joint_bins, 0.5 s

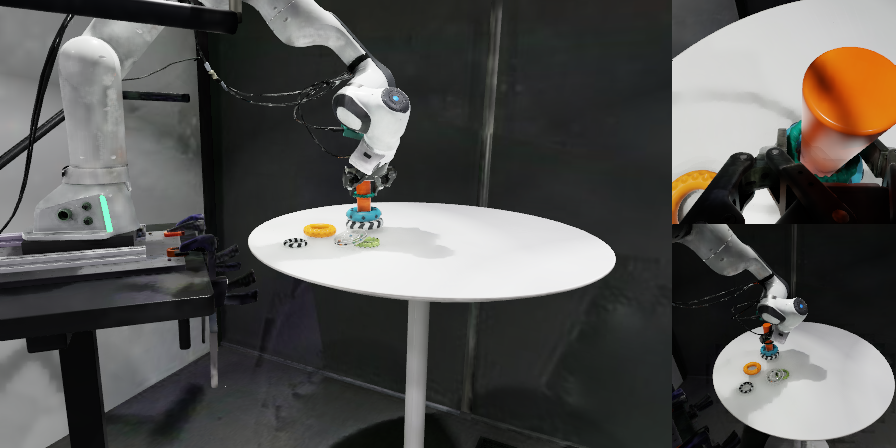R joints 4 40 -7 -102 64 122 49, 643 118 103, 6 70 -71, 99 -10 -2, 64. Camera 119 -1203 345, 31 92 -23, 95 -32 0

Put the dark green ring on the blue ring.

127 136 130 132 130 129 124 70
